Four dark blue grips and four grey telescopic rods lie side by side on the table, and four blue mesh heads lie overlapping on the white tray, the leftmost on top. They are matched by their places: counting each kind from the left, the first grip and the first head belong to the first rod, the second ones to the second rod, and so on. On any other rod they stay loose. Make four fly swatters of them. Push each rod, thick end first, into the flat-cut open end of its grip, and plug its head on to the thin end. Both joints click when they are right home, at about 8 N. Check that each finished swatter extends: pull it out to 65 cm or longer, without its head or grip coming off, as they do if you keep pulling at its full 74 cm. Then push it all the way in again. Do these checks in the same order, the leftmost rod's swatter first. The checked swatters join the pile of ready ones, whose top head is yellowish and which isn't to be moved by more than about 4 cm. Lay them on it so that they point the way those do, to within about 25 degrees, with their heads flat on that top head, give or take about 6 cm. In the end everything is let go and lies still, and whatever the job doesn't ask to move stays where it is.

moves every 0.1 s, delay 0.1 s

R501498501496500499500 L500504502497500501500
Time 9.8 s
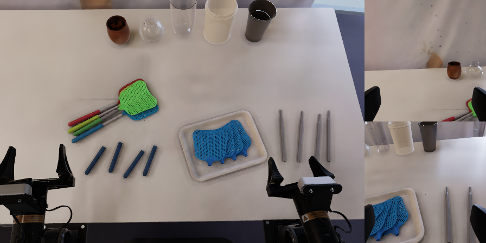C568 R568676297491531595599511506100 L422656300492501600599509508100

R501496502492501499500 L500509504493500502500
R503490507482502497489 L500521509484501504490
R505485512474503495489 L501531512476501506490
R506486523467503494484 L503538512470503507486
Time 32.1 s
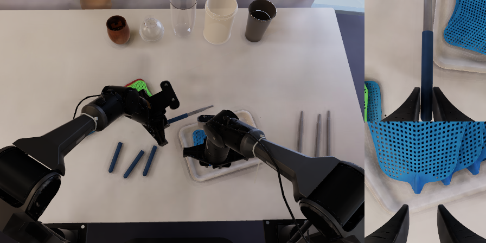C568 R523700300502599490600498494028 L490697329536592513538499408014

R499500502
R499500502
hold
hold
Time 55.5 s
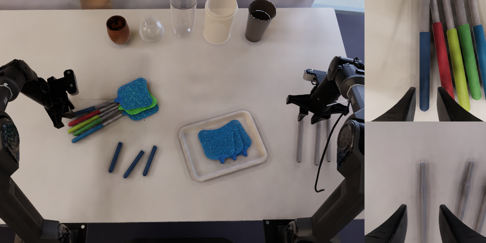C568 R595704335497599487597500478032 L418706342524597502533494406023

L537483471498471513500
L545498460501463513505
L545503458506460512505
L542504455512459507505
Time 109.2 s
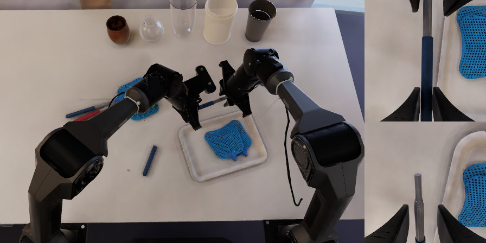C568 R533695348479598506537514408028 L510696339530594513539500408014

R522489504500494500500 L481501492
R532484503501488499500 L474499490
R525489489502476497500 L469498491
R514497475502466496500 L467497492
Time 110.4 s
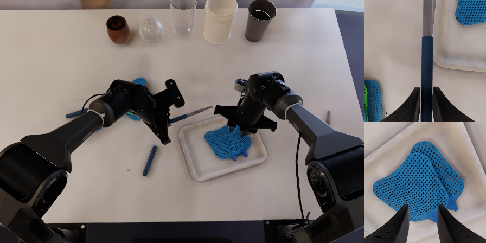C568 R540697319492599490599506484028 L491697329530595511538498407014

R499511466503458495500 L499498503
R499511468503459495500 L499498503
R499508476503468496500 L499498502
R500506484503476498500
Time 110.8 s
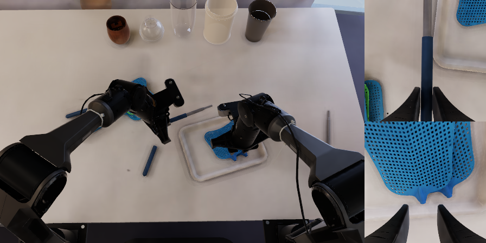C568 R540700307501599489596502527028 L490696330530595511538499408014

R500504494503487499500
R500502500503493500500
R500501503502497500500
R501501504
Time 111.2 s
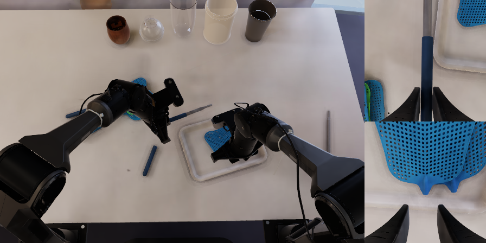C568 R540701304503599490593501537028 L490696330531594512538499408014

R501501504
R501501504
R501501503
R501501502
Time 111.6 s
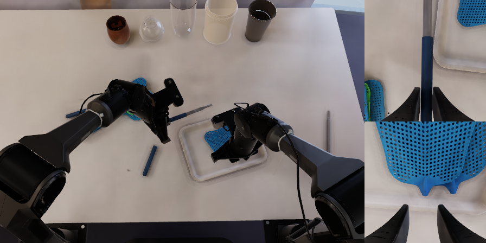C568 R540701305503600491593501538028 L490696330531594512538499408014

hold
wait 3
R501504499498500499500
R501508499497500498500
R501517499493501496500
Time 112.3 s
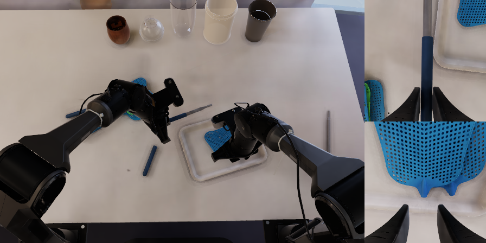C568 R541702305503600491592501538028 L490696330531594512538499408014

R501525499490501495500
R500525500492501496500
R499521501495501498500
R499514502
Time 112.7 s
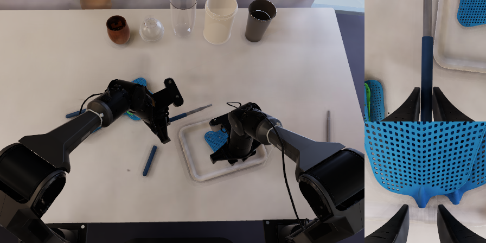C568 R542709304508598481593499538028 L490696330531594512538499408014

R498509502
R498505502
R498503500
R499502499
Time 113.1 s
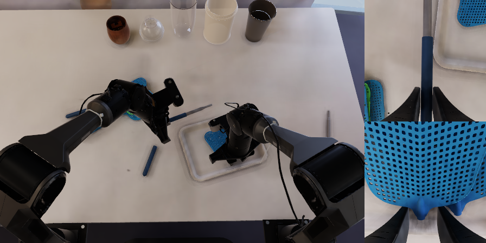C568 R541711305508598482593499538028 L490696330531594512538499408014

R499502499
R499502499499501500471
R499501499499501500471
R499501499499501500485
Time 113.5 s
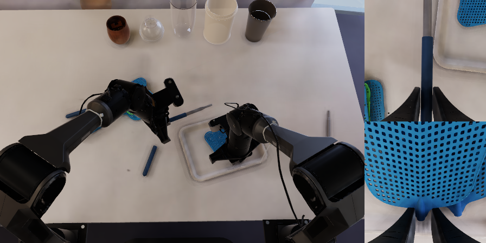C568 R541712305508598482593499538009 L490696330531594512538499408014

R499501499499501500492
R499501499499500500492
R499501499499500500492
R499496500501500501492
R499490500503500501492
R500478504507507503492
R501466509511513505492
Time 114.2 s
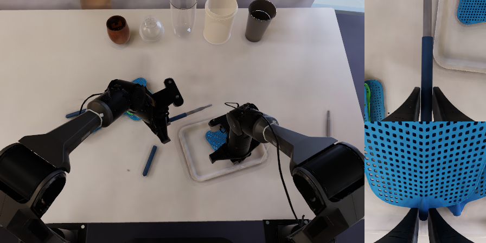C568 R541710306507598484593500537008 L490696330531594512538499408014

R503468517509526506492
R506476523504535506492
R507483527500541505492
R506485529499542505492
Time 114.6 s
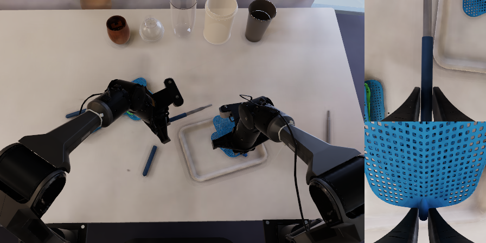C568 R542702313496600491600504505008 L490696330531594512538499408014

R505488530498542505492
R504489530498542505492
R502489532498543506492
R500489534498543506492
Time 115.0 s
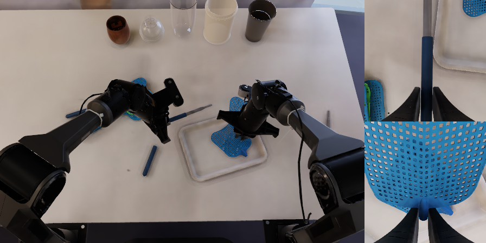C568 R543700323487599493591509459008 L490696330531594512538499408014

R495489537498543506492 L502500501
R491489540499543505492 L504500502
R483489544499540505492 L510500504
R477490548500538504492 L515499506
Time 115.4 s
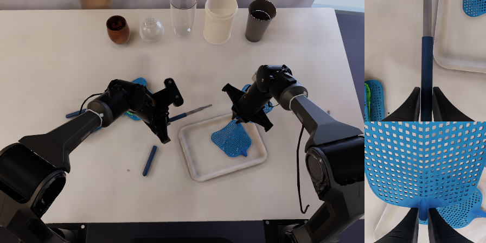C568 R540698337480598499561512422008 L491696330531594512539499408014

R479491539500528503492 L515500506
R482493526500519502492 L512503503
R489495511500509501492 L507504500
R495495504500503500492 L504505498
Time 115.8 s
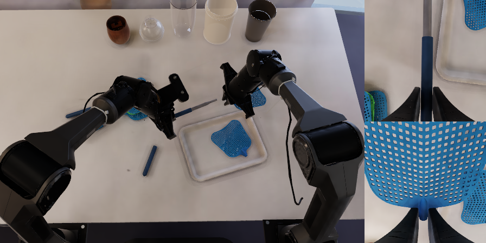C568 R534697348477597505538514408008 L494695333532594514540500408014

R499495500 L502504498
R499495500 L502504498
R499495499 L502504498
R499494499 L502504498
